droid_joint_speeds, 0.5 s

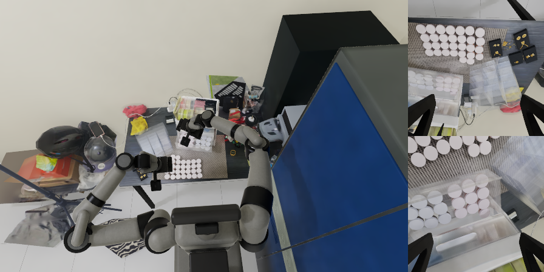R joints -77 12 -77 -65 -19 -21 -51, 533 62 249, 21 25 -95, 34 89 31, 89. L joints 50 98 97 -141 14 -51 -86, 310 198 317, 31 1 -95, -2 100 0, 89. Camera -137 4 1255, 54 -2 -84, -7 -100 -2

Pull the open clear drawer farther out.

[0.25, -0.14, 0.19, 0.19, -0.59, -0.23, -0.27, 0.01, 0.00, 0.00, 0.00, 0.00, 0.00, 0.00, 0.00, 0.01]
